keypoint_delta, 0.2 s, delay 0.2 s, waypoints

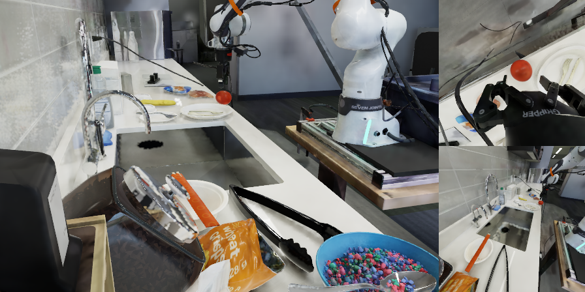R 19 295 1569, 0 100 -1, -24 -1 -97, 88. Camera 553, 0 35 94, 100 0 0

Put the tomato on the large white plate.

R503549496497498507494500499
